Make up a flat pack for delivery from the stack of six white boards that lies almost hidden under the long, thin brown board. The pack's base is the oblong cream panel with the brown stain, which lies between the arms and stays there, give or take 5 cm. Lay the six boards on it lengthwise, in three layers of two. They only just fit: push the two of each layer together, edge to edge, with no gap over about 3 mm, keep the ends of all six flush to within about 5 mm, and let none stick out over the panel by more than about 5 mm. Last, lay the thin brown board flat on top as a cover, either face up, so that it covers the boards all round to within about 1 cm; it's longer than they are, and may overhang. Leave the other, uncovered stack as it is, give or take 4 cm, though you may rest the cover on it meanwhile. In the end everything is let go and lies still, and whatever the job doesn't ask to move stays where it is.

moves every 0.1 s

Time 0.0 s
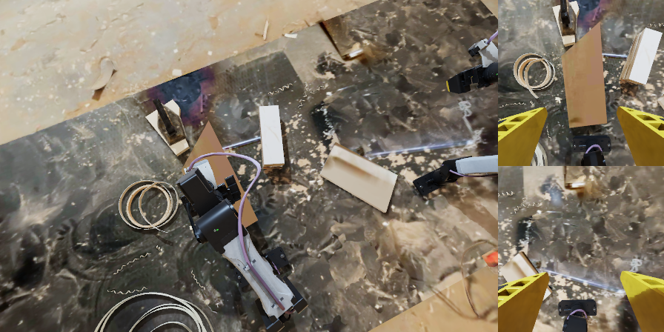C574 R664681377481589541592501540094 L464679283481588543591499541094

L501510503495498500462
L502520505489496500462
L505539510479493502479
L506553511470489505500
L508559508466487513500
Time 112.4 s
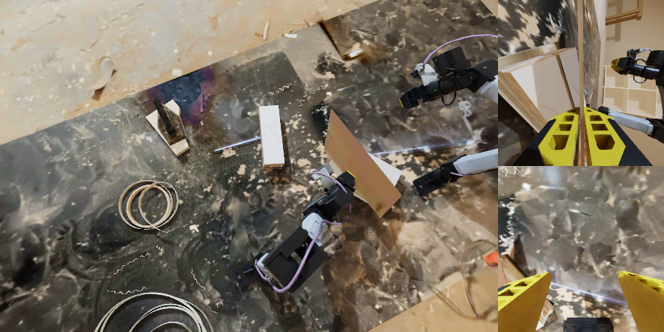C574 R646714379487595528590500543089 L586724306556534576528406521004

R502493505504497501500 L509473470511455491497
R502493505504498501500 L500483481510458491497
R502493505504499502500 L493492490510461491497
R502493505504499502500 L481502503509467491497
R501493504504500502500 L474509512509472492497
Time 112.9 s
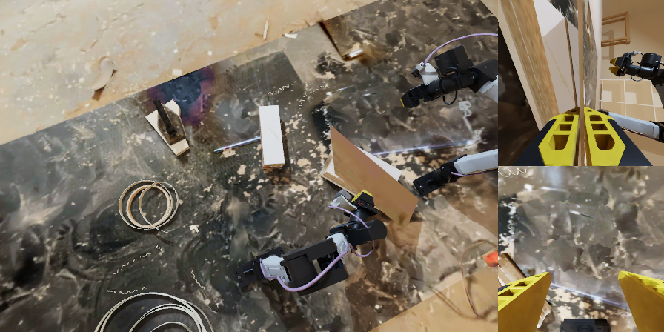C574 R646713380486595529589499545089 L597727292538528588520405522004

R500495502 L472510515508477494497
L473511513506481496497
L474508510504484498497
R500502499 L474506508503486499497
R500502499 L474505507502486500497
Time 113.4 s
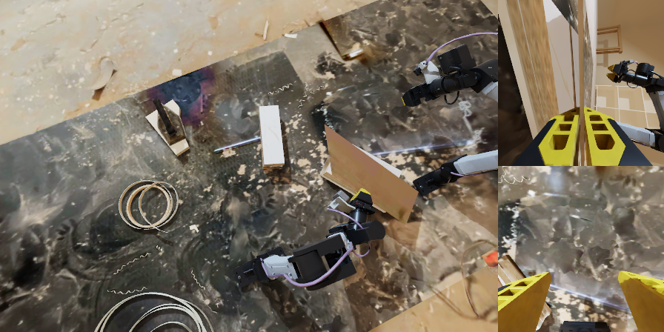C574 R646712381484594532589499545089 L596729294533523591514403519004

R500502499 L474505507502486501497
R500503499 L474505507502486501497
R500502499 L474505507502486501497
R501502499 L475505507502487501497
R501502499 L477505506502488502497
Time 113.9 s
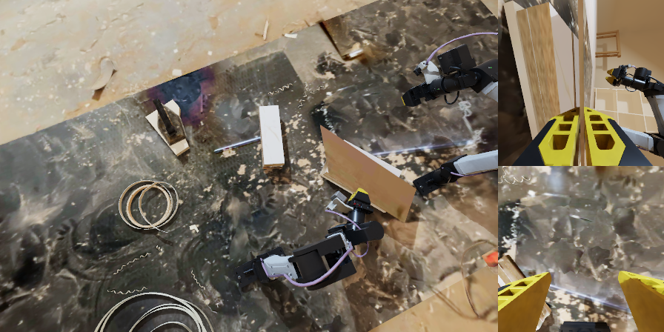C574 R646712381484594532589499545089 L594729295529522593512403519004

R501502499 L482504505502491502497
R500502499 L487503504501493502497
R501502499 L492502503501496502497
R500502499 L496501502500498502497
R500502499
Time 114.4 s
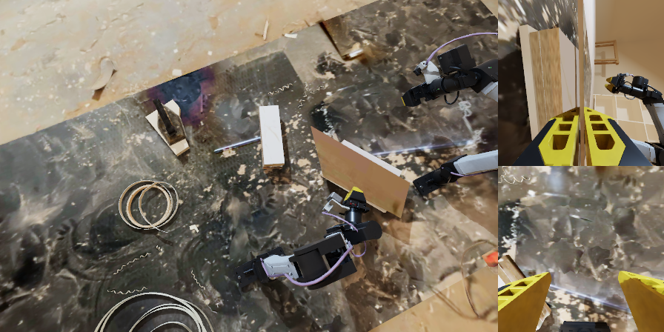C574 R646712381485594532589499545089 L590730296522521595510402519004

R500502499
hold
hold
hold
hold
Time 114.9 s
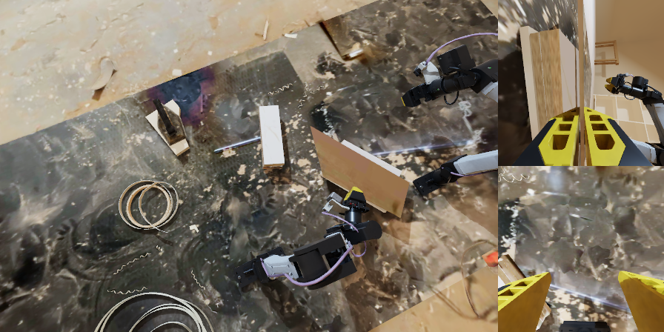C574 R646712381485594531589499545089 L590730296522521595511402519004

L501501499500501501540
L501501499500501501540
L502503500501501499540
L505502499502501496522
L506503499502501495516
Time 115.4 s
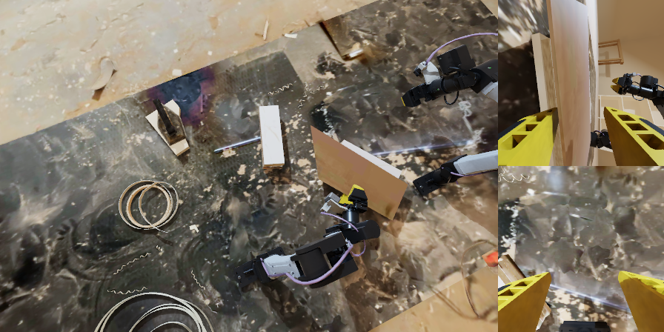C574 R646712381485594531589499545089 L588734296520524595517404521061

L506504499502501495506
L505504499502501494500
L505505498503501494500
L503502489503501494500
L502498480503501493500
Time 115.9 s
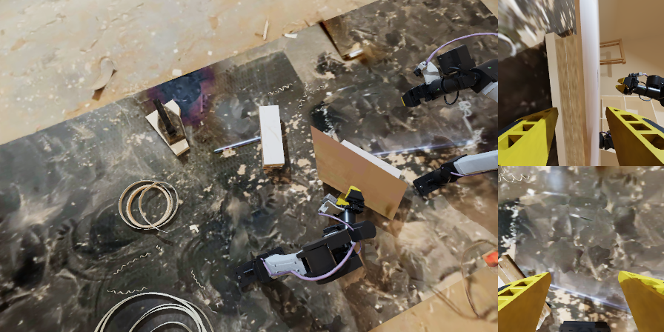C574 R646712381485594531589499545089 L587740295520525595518404522064

L499492467503501493500
L498489457503500493500
L496485461503500494500
L494485469502500496500
L495486484500504508500
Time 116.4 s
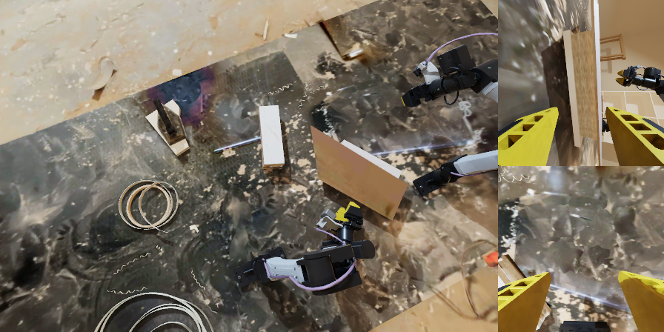C574 R646712381485594531589499545089 L586742281523526594520404521064

L497487493499508520500
L500488498497516533500
L501492499494522543500
L503496500491528548500
L506498498490531551500
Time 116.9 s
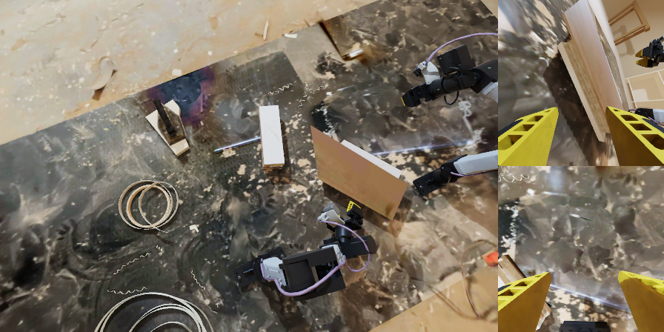C574 R646712381485594531589499545089 L582740281524543587561424521064

L507499496487536550500
L505501494486538549500
L503501493483541545500
L503500492482543542500
L503498491480545537500
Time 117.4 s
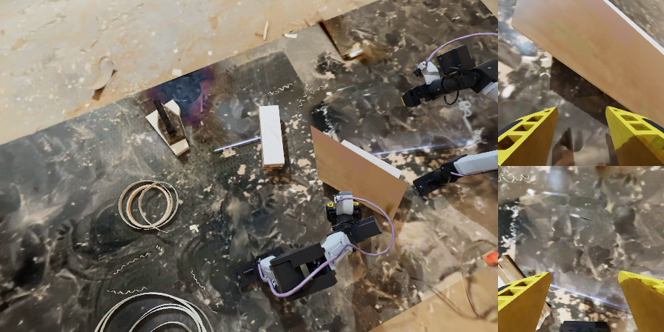C574 R646712381485594531589499545089 L581742283521574564596474499064

L504496491479545533500
L504497490480542526500
L504500489481539522500
L503504487484532516500
L504502489488526511500
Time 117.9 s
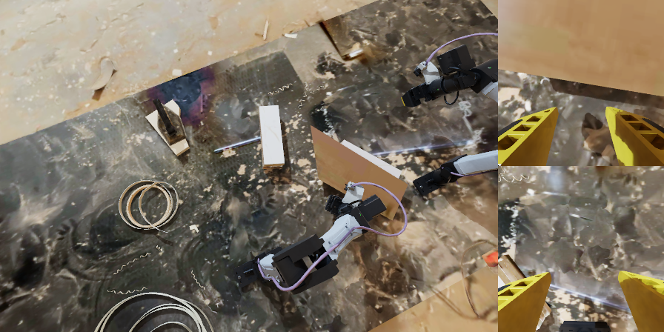C574 R646712381485594531589499545089 L579743282515592536593499463064

L507498492493518505500
L510494496497512501500
L512492499499508498500
L513491501501505496500
L514491503501504496500
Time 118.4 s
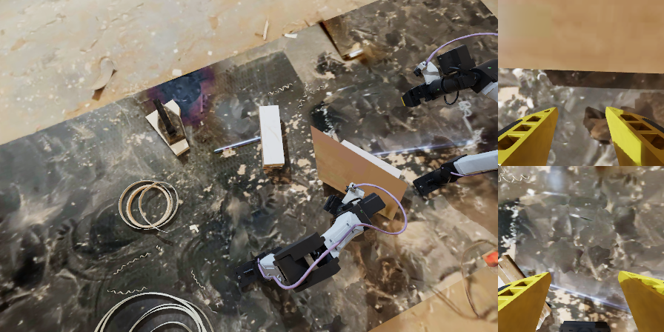C574 R646712381485594531589499545089 L578744279513595528589502454064

L515491504502503495500
L513492504502503496500
L509495502502502497500
L506498501
L504498501
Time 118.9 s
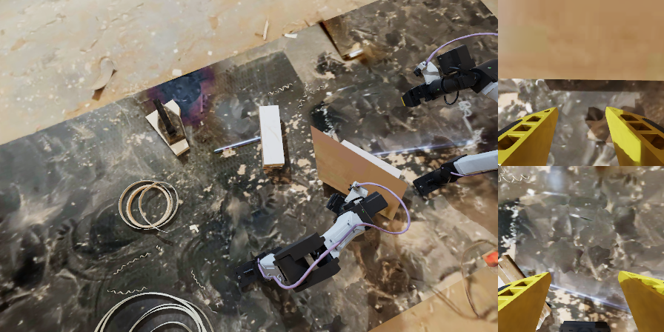C574 R646712381485594531589499545089 L581742280516594529588500452064

L503499501
L502499501
hold
hold
hold
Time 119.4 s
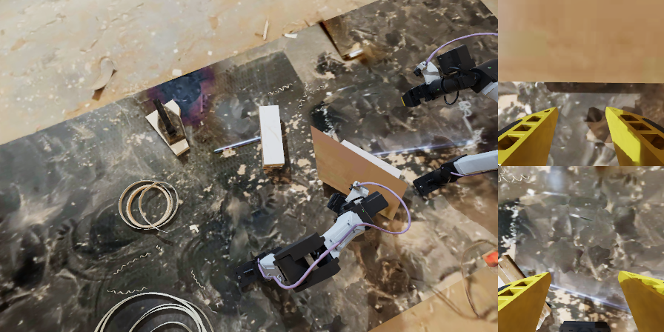C574 R646712381485594531589499545089 L581741281517594530588499452064

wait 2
L503501506
L506501514
L509502521
L508502524
L507502525
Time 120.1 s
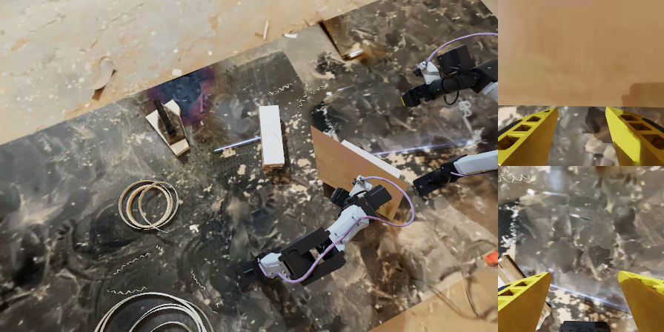C574 R646712381485594531589499545089 L586742287518594530588499452064

L507502524
L506503520
L504503517
L501502513
L500501510
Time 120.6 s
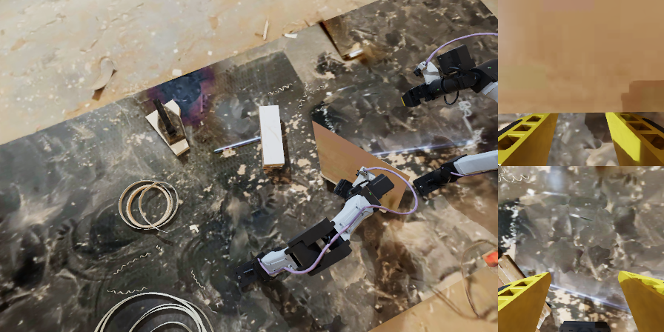C574 R646712381485594531589499545089 L589742294518594530587499451064

L499501507
L498502504
L497502502
L496502501
L496502501
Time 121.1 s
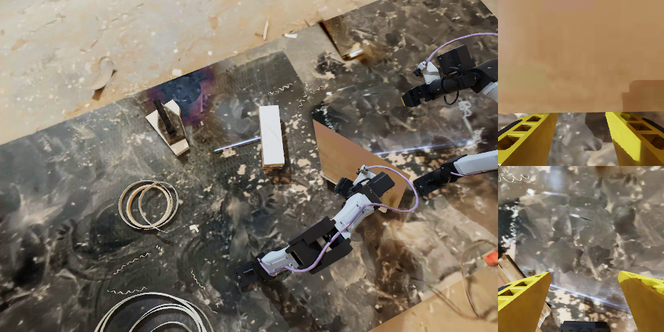C574 R646712381485594531589499545089 L590742295518594530587499451064

L496502501
L497502501
L498501500
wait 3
L494496489
L489492480
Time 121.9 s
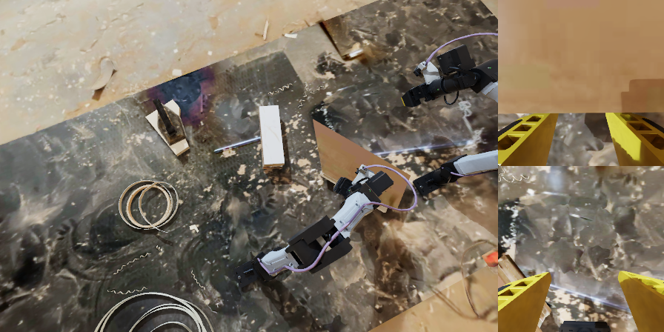C574 R646712381485594531589499545089 L588743295517594529587499451064

L480477465
L474459454
L477447454502499497500
L477448458502498497500
L477465469501497500500
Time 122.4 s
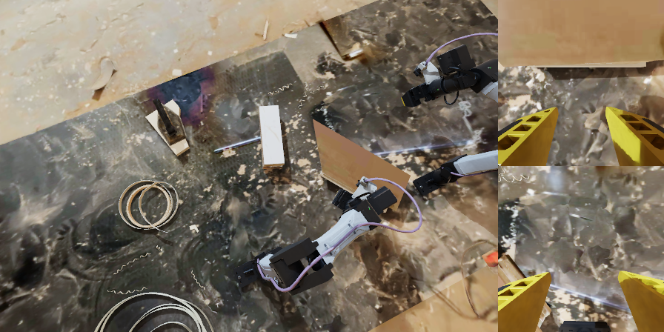C574 R646712381485594531589499545089 L582728281521593529586496449064

L476482474500496503500
L481494483500496504500
L486498489500497503500
L490497494501497502500
L492496497
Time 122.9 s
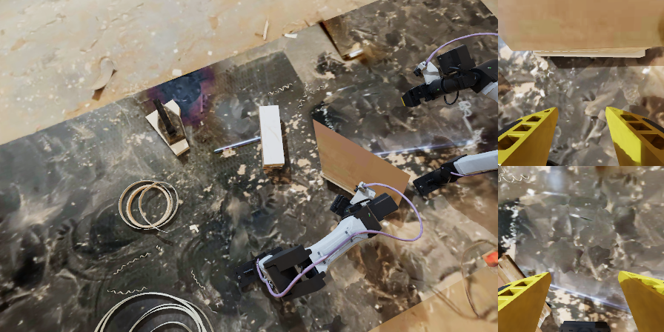C574 R646712381485594531589499545089 L579726276518595527587498450064

L493496497
L494496498
L495496498
L496496498
L498498499
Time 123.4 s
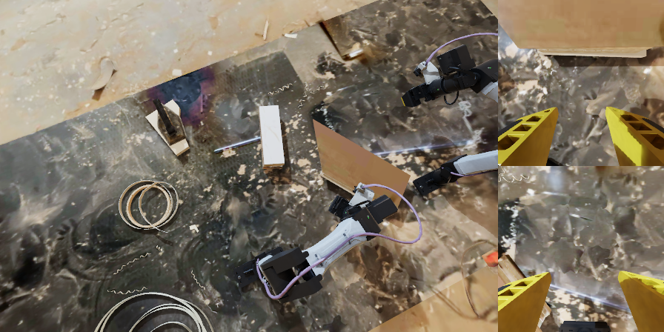C574 R646712381485594531589499545089 L577724275517594529588499452064

hold
hold
hold
hold
hold
